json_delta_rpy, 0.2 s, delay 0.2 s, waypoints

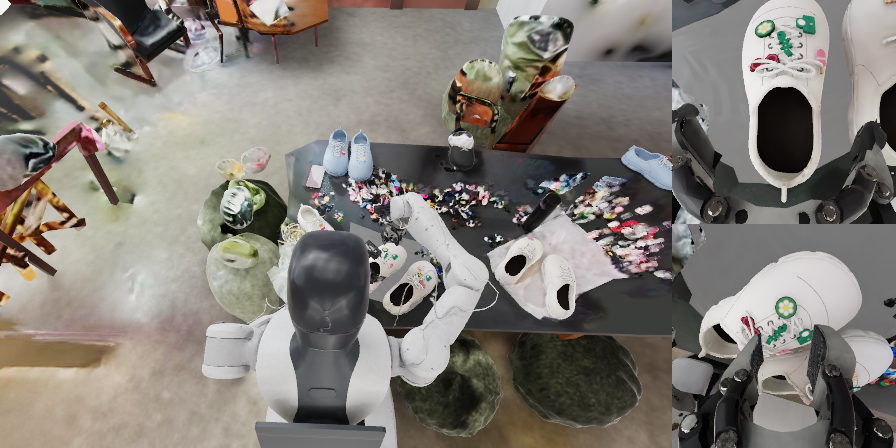R 493 -227 142, -5 14 -99, 31 -94 -15, 41. L 390 -157 121, 54 -52 -66, -70 -72 0, 120. Camera -152 -37 1364, 51 2 -86, 3 -100 0

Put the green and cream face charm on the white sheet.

{"right": {"position": {"x": -2.5, "y": 4.4, "z": -28.3}, "rotation": {"roll": -0.1, "pitch": 0.2, "yaw": 0.2}, "grip": 0.33}, "left": {"position": {"x": 4.3, "y": -5.7, "z": -49.1}, "rotation": {"roll": 0.3, "pitch": 0.2, "yaw": 0.0}}}
